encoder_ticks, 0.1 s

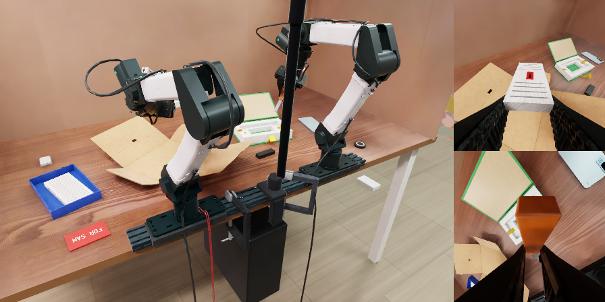R joints 3 66 62 -65 0 55, 250 -238 190, 36 2 -93, -74 -60 -30, 19. L joints 10 54 38 -22 43 28, 289 193 209, 69 -56 -45, -62 -79 3, 55. Camera -592 453 565, 76 -42 -49, -48 -88 0
2082,2797,2758,1308,2044,2678,19,2164,2667,2477,1793,2535,2366,55

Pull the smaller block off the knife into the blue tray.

2044,2811,2764,1286,1980,2702,0,2259,2666,2469,1766,2564,2403,13
